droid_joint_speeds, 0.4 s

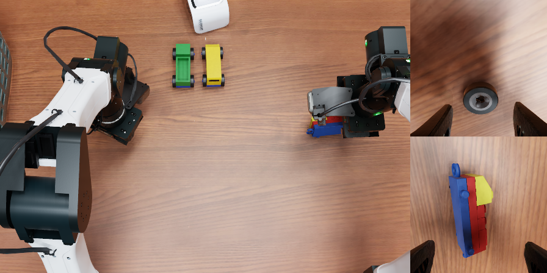R joints -2 101 71 -51 -4 -92, 354 -244 92, 19 7 -98, 98 2 19, 70. L joints -5 116 75 -51 -1 21, 350 211 30, -2 0 -100, -47 -88 0, 44. Camera 24 60 916, 33 -3 -94, -4 -100 2

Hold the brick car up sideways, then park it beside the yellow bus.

[0.04, 0.66, 0.89, -0.83, 0.08, -0.01, 0.27, 0.00, 0.00, 0.00, 0.00, 0.00, 0.00, 0.55]
